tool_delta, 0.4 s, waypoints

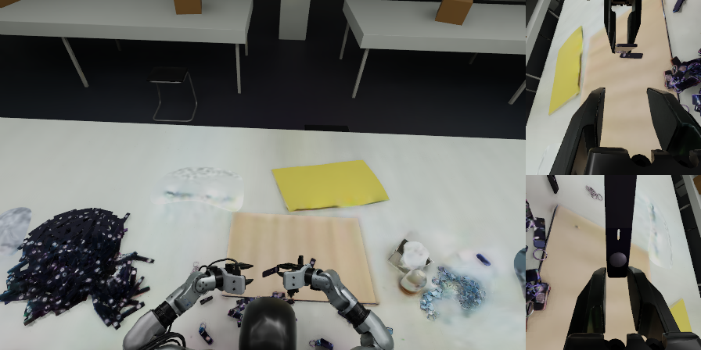R 75 890 410, -77 49 41, 1 -64 77, 17. L -23 856 379, 82 45 36, -1 63 -77, 37. Camera 1073, 1 73 69, 100 -2 0

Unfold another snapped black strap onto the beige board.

R456482502512481505483 L500500500500500500501
